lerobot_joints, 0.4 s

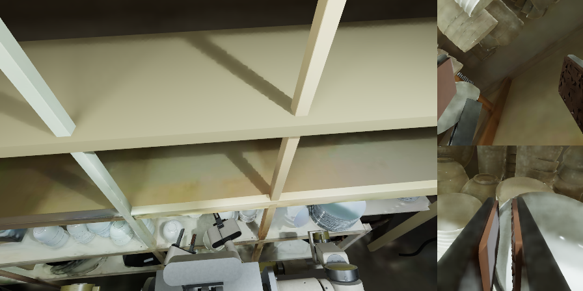R joints -66 73 -106 132 -74 -102, 422 -26 196, 92 26 -30, 32 -94 13, 7. L joints 81 58 -111 -96 -73 -60, 343 121 156, 96 -27 0, 20 71 67, 67. Camera -61 -37 1289, 66 -3 -75, -7 -100 -3
{"right_j1.pos": -66.1, "right_j2.pos": 72.6, "right_j3.pos": -105.9, "right_j4.pos": 132.0, "right_j5.pos": -73.8, "right_j6.pos": -101.8, "right_grip.pos": 8, "left_j1.pos": 81.3, "left_j2.pos": 57.8, "left_j3.pos": -110.7, "left_j4.pos": -95.5, "left_j5.pos": -73.3, "left_j6.pos": -59.8, "left_grip.pos": 80}

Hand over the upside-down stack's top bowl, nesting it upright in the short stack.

{"right_j1.pos": -63.7, "right_j2.pos": 75.1, "right_j3.pos": -104.6, "right_j4.pos": 138.0, "right_j5.pos": -78.8, "right_j6.pos": -107.3, "right_grip.pos": 0, "left_j1.pos": 82.3, "left_j2.pos": 56.6, "left_j3.pos": -111.4, "left_j4.pos": -94.6, "left_j5.pos": -73.6, "left_j6.pos": -60.3, "left_grip.pos": 79}
